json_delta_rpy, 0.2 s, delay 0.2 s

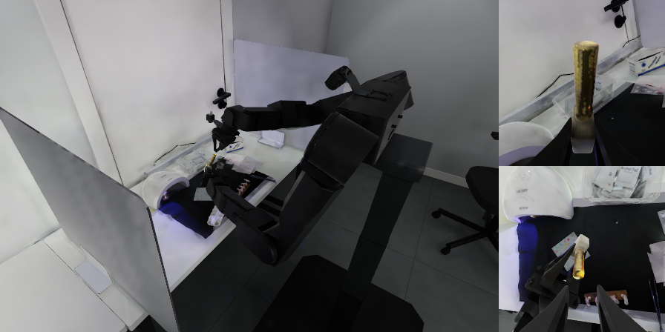R 522 21 203, 38 18 -91, 3 -98 -18, 28. L 558 51 103, 85 -53 1, -49 -79 -36, 20. Camera -128 712 760, 48 -67 -56, -81 -58 0

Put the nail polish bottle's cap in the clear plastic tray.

{"right": {"position": {"x": 1.7, "y": 1.6, "z": -6.1}, "rotation": {"roll": -0.4, "pitch": 0.2, "yaw": 0.4}, "grip": 0.30}, "left": {"grip": 0.00}}
